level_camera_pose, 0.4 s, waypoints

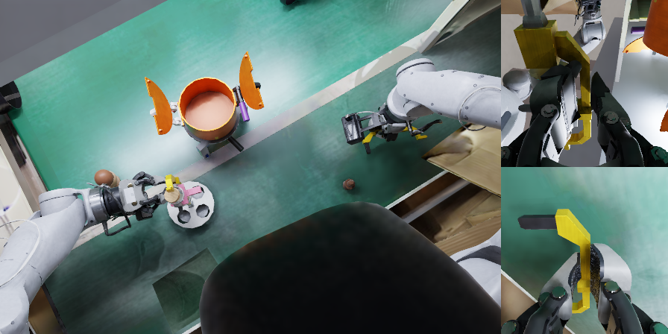R 337 977 287, -2 100 -9, -16 9 98, 8. L -175 865 131, 96 10 27, -27 -2 96, 8. Camera 1037, 0 98 19, 100 0 0
R584744322498600491484509598008 L456716283596510527473498596008

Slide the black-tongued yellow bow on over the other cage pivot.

R560735312499591459517541590000 L456716283596510527473498596000
